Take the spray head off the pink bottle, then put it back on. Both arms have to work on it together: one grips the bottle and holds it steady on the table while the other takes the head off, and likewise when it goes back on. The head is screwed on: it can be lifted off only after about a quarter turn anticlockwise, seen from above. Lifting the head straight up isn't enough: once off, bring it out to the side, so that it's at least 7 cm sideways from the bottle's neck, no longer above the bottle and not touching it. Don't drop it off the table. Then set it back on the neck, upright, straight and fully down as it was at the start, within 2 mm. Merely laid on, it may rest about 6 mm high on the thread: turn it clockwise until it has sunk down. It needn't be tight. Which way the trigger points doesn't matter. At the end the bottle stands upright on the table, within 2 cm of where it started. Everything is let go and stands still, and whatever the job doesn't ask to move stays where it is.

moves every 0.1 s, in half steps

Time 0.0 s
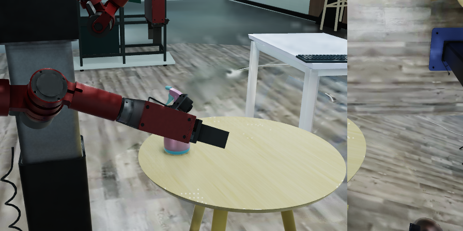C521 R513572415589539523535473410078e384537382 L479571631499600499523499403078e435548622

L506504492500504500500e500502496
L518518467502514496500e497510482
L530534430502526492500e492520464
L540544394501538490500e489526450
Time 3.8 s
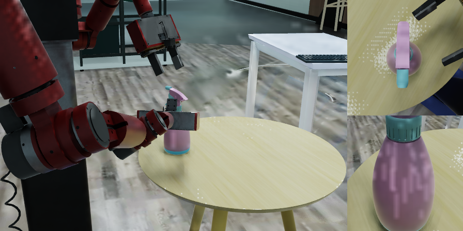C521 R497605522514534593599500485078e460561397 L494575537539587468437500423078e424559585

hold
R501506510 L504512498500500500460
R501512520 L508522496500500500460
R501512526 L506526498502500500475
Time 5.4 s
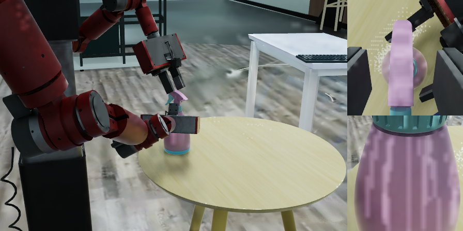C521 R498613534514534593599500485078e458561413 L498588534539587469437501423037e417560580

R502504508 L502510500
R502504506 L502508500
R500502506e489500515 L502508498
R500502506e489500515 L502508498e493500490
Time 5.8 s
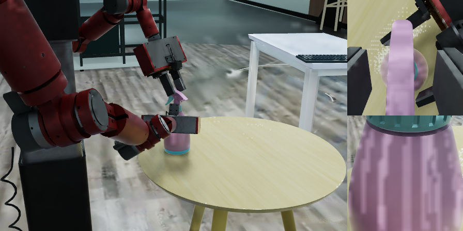C521 R499613535514534593599500485078e457561416 L499590534539587469436501423037e417560580

R500504506 L500506500e493500490
R500502504 L500504498
R500500504 L502506500
R500502504 L502506500
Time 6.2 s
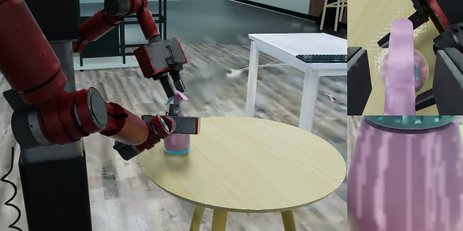C521 R499614536514534593599500485078e457561417 L499591533539587469437500423037e416560579

L500504500
R500502502 L500504500
R500502504 L502506500
R500502504 L502506500
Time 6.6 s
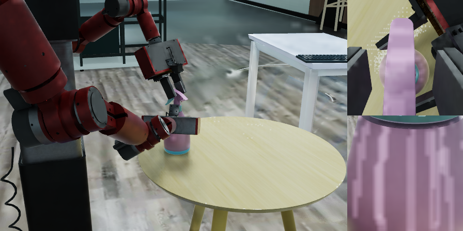C521 R499615536514534593599500485078e457560418 L499592533539587469437500423037e416560579

R500502504 L502506500
R502502504 L502504500
L500504500
R500500504 L500504498
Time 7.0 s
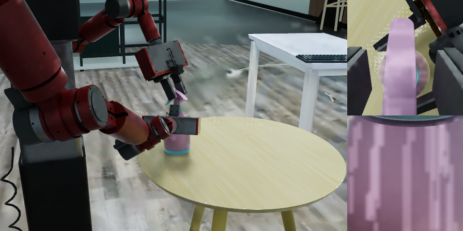C521 R499615537514534593599500485078e457560419 L499593533539587469437501423037e416560579

L500504500
L500502500500500500463
L500502500500500500463
L500502500500500500481
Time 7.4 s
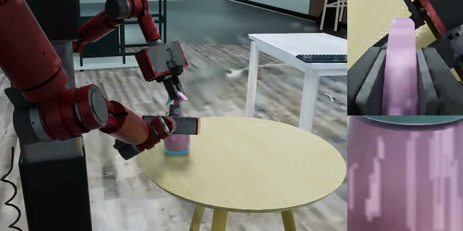C521 R499615537514534593599500485078e457560420 L499593533539587469436501423015e416560579

L500500500500500500486
L500500500500500500486
L500500500500500500486
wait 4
L500498500500514500490
L500496500500530500490
L504496504500534500490
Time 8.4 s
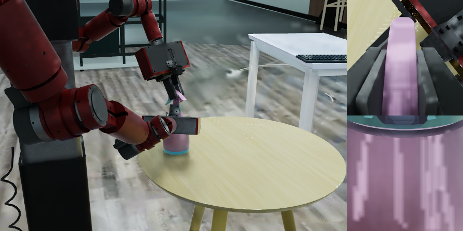C521 R499615537514534593599500485078e457560420 L499593532533587463425500434015e419560582

L504498504500532500490
L504498504500532498490
L502498504500534498490
L502498504502532500490
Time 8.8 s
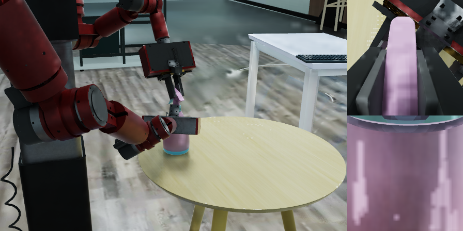C521 R499615537514534593599500485078e457560420 L499593532522587455411500455015e426558588

L504498504502532500490
L504498504500534498490
L504498504500534498490
L504498504502532500490
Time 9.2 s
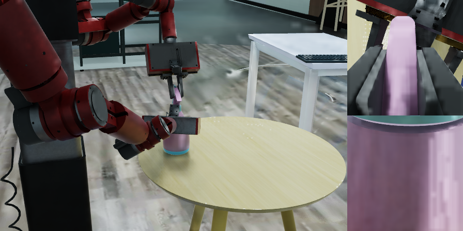C521 R499615537514534593599500485078e457560420 L498593532510587451402500481015e434554593

L504498504502532500490
L504498502500534500490
L504498502500534500490
L504498502500532498490
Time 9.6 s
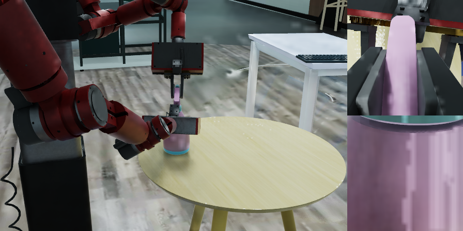C521 R499615537514534593599500485078e457560420 L498593533496586450400500507015e442547595

L502498502500532498490
L502498502502534500490
L504498502502534500490
Re490502507 L504496502500532500490
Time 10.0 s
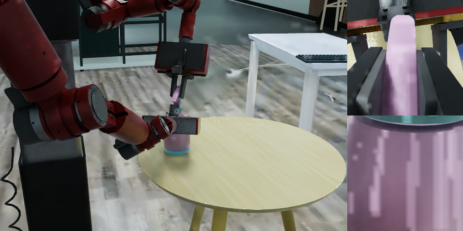C521 R499615537514534593599499485078e457560420 L498593533483587453406500533015e450539594

Re490502507 L502498500500532500490
L502498500500530500490
L502496500500530500490
L502500500500516500490
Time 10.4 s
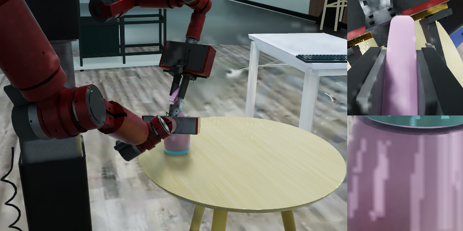C521 R499615537514534593599499485078e456560420 L498593533473586457415500553015e456530591

L502502500
hold
R500502500500500502460
R500500500500500500460
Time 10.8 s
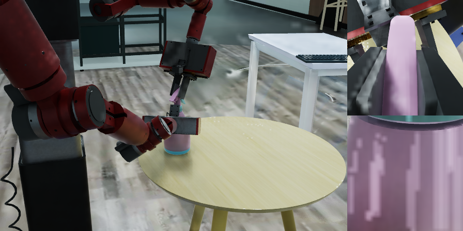C521 R499615537514534593599500485067e456560421 L499593533473586457415500553015e457529591

R500500500500500500460
R500500500500500500460
R500500500500500500460
L500502500500488498490
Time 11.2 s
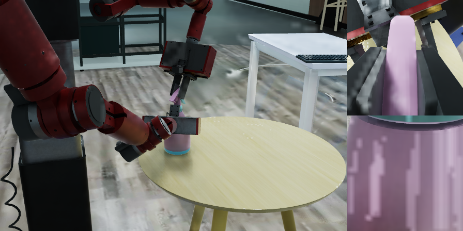C521 R499615537514534593599500485067e456560421 L499593533474586457414500551015e456530591

R500502500 L500500500500474498490
L498502500500470500490
L498504500500468500490
L498502500500468500490
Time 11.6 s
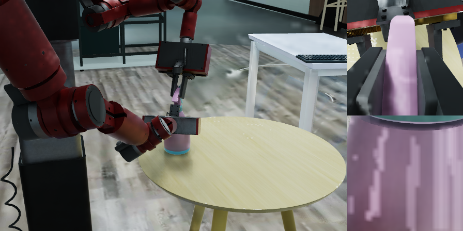C521 R499615537514534593599500485067e455560421 L499593533485587453404500529015e449540595

L498502500500468500490e469536518
L500502500500468500490e469534514
L500502502500468500490
L498502500498466500490
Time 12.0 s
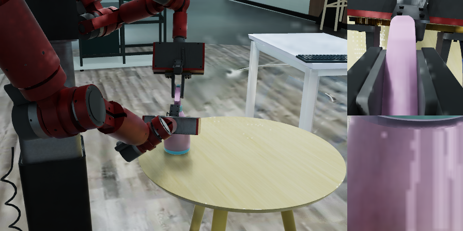C521 R499615537514534593599500485067e455560421 L499593533498587450400500503015e442548596

L498502500498468500490
L498502498500468500490
L498502498500468500490
L498502498500468500490
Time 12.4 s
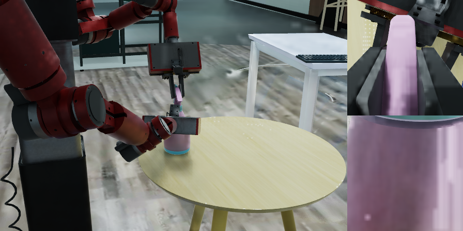C521 R499615537514534593599500485067e455560421 L499593533511587452403500478015e434554595

L498500498500468500490
L498500498500468500490
L498500498498468500490
L498500498498468500490
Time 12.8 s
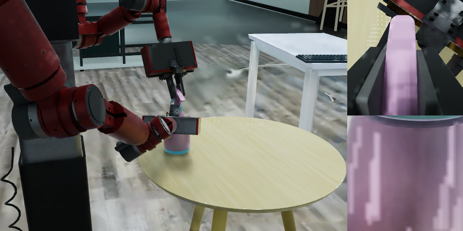C521 R499615538514534593599500485067e455560421 L499593533523587456412500453015e427558591

L498500498500468500490
L498498496500468500490
L498500496500468500490
L498498498500482500490
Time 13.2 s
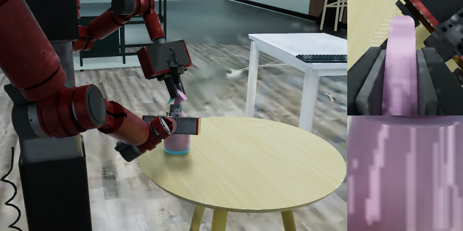C521 R499615538514534593599500485067e455560421 L500593533533587463425500434015e421560585

L496496496e489500483
L500494498e493500484
L500494498
L500494498
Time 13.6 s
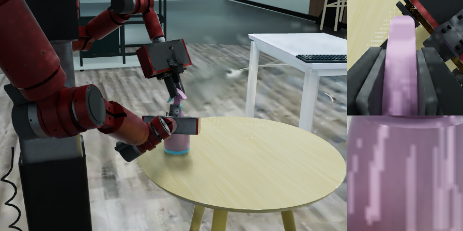C521 R499615538514534593599500485067e455560421 L499592533533587463426500433015e420560583

hold
hold
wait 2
L500486500
L500474502
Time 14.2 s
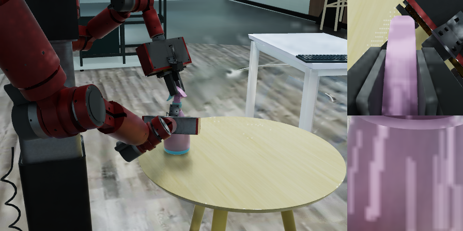C521 R499615538514534593599500485067e455560421 L499590533533587463425500433015e422559583

L502452500498512500490
L502434500498524498490
L506412502500526496490
L504398500500526498490
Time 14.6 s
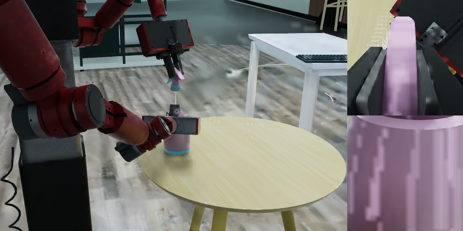C521 R499615538514534593599500485067e455560421 L498575533525587458415499447015e431554583

L508394498500526498490
L508396500500526498490
L529414514500514498490e567446518
L550432527e562448533
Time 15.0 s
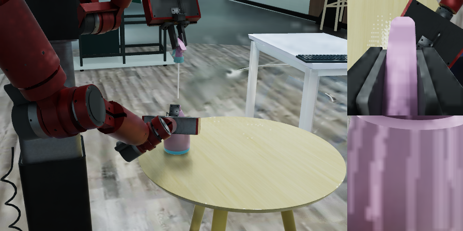C521 R499615538514534593599500485067e455560421 L502555535519587454408499460015e445542584

L565442547
L575442552
L579442552
L577442552e551424547
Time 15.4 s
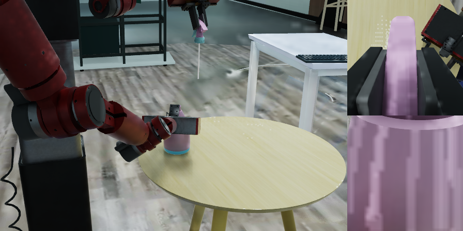C521 R499615538514534593599500485067e455560421 L517544545519587454408499460015e456529589

L544464532e530456534
L513488515
hold
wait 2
L492516494e492516498
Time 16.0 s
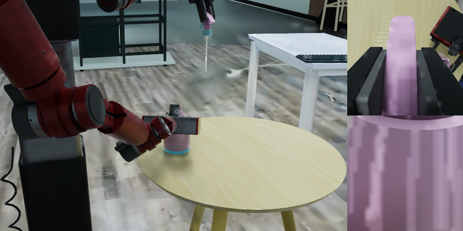C521 R499615538514534593599500485067e455560421 L521541548520587455409500460015e458526593

L465550476504498500490e474548491
L431578452e451580485
L406584435e433590480
L402568435496504500490e433580478
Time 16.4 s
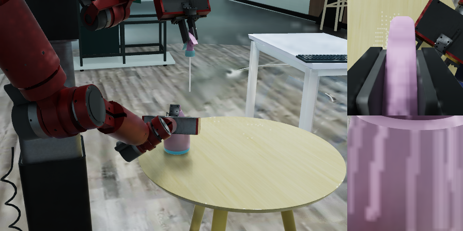C521 R499615538514534593599500485067e455560421 L506555537521587456409501459015e449539590

L427540452494504500490e451552485
L469516480e480520493
L494504496
hold
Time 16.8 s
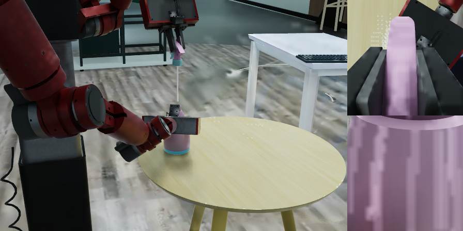C521 R499615538514534593599500485067e455560421 L499559533520587454408500460015e444545588

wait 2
L500508500500498500504
L500516500500496500500
L500520502500494502500
L500520502500494502500
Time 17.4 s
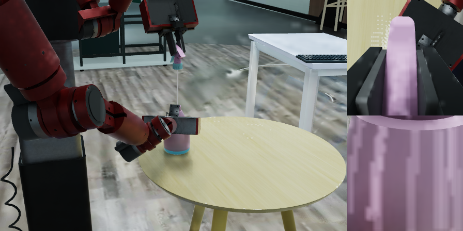C521 R499615538514534593599500485067e455560421 L499562533522587455410500457015e442547589

L498518500500494500500
L498518500500494500500
L500520500500494500500
L500520500
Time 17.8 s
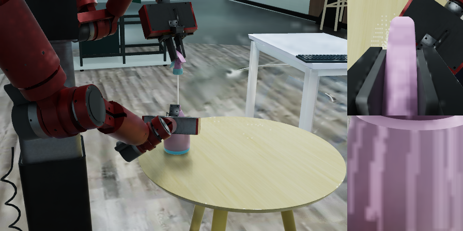C521 R499615538514534593599500485067e455560421 L500566533524586456412500453015e439549589

L498520500500496502500
L498520500500494502500
L498512500
L498512500500496500500
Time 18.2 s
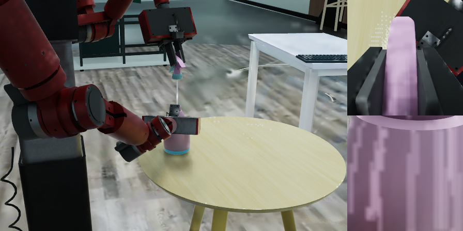C521 R499615538514534593599500485067e455560421 L499569533525587457413500450015e437551589

L500516500500494500500e483510487
L500520500500494500500e481510485
L498520498
L498520500500496500500
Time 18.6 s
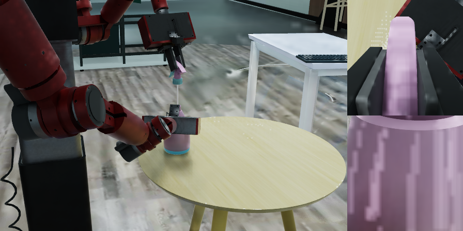C521 R499615538514534593599500485067e455560421 L500573533527586457415500447015e434553587

L500520500502494500500
L498520500500494502500
L498518500500494502500
L498520500500494500500e481508485
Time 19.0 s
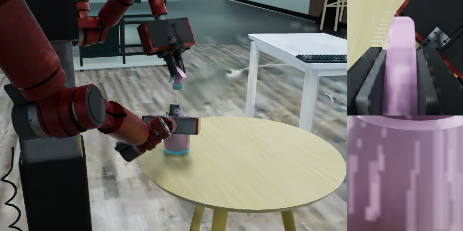C521 R499615538514534593599500485067e455560421 L500577533529587459418500443015e431555587

L498520500500494500500e479510483
L498520498
L500518500500496500500
L500518502500494500500
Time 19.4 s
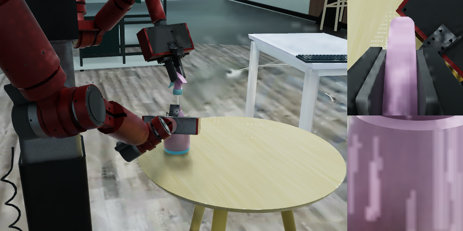C521 R499615538514534593599500485067e455560421 L500581533530587460420501440015e428557585

L498520500500494502500
L498520500500494502500
L498520500500494500500e481508487
L498520500e479506485
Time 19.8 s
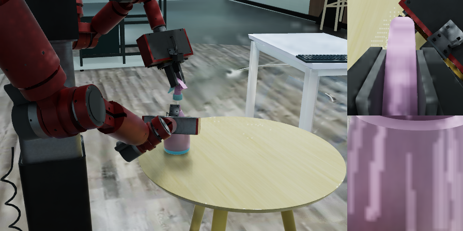C521 R499615538514534593599500485067e455560421 L500585533532587462423501437015e424558584

L498518498500496500500
L500516500500494500500
L498514498
L498512500500496502500
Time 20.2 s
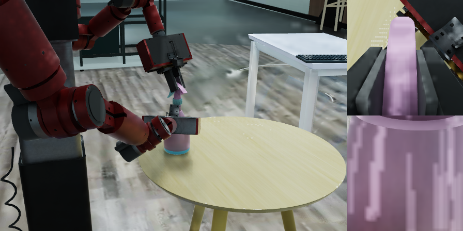C521 R499615538514534593599500485067e455560421 L500588533533587463425500434015e422559583

L498508500
L500506500
L500506500
L500506500
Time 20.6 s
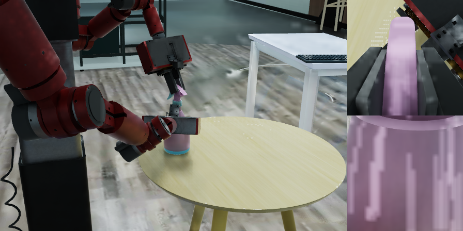C521 R499615538514534593599500485067e455560421 L499589533533587463425500433015e421559583

L500506500
L500506500e492502492
L500508500e489502491
L500506500
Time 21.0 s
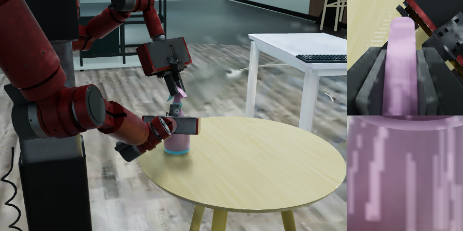C521 R499615538514534593599500485067e455560421 L499590533533587463425500434015e421559582

L498506500
L500506500
L500506500
hold
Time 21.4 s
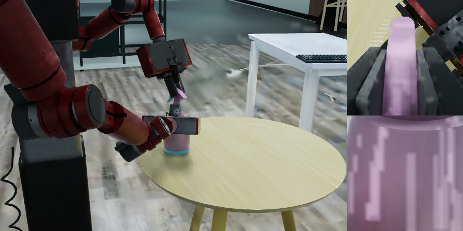C521 R499615538514534593599500485067e455560421 L499591533533587463425500433015e420559582

L500504500
L500504500
L500504500
L500504500
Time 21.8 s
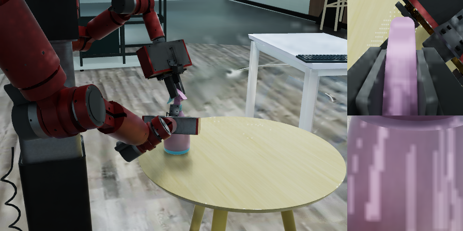C521 R499615538514534593599500485067e455560421 L499592533533587463425500433015e420560582

L500504500
L500504500
L500504500
L498504502
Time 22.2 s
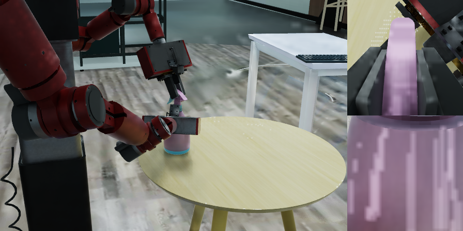C521 R499615538514534593599500485067e455560421 L500593533533587463425500434015e420560582

L500500500
hold
hold
hold
L498502502500514500500
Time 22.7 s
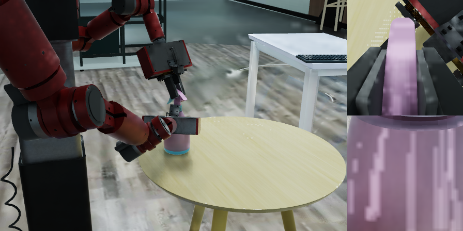C521 R499615538514534593599500485067e455560421 L499593533532587462424500436015e421559583

L498500502500530500500
L500500502500534500500
L502502502500532500500
L502500504500532500500
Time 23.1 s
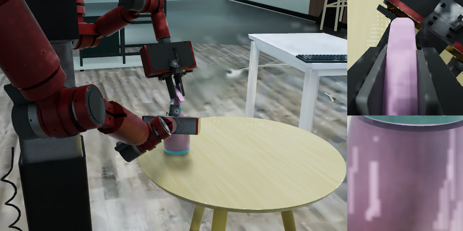C521 R499615538514534593599500485067e455560421 L499593533521587455410500457015e427557589

L502500504500534500500
L502500502500532500500
L502500504502532498500
L502500504502532498500
